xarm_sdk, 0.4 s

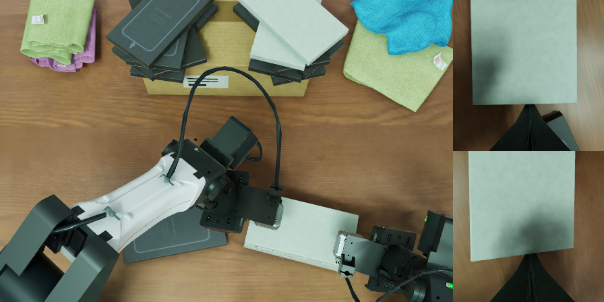R 170 -223 57, 45 32 -83, 89 -22 40, 0. L 219 -18 60, -13 -40 -91, -96 26 3, 0. Camera 32 11 904, 35 0 -94, 0 -100 0
right.set_servo_cartesian([169.6, -223.4, 57.3, 154.5, -22.5, 86.5])
right.set_gripper_position(0)
left.set_servo_cartesian([219.0, -17.9, 59.6, 178.2, -24.6, -104.4])
left.set_gripper_position(0)

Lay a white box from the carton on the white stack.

right.set_servo_cartesian([172.2, -240.0, 74.2, 153.1, -22.3, 86.6])
left.set_servo_cartesian([233.4, -0.3, 77.7, 180.2, -24.2, -103.5])
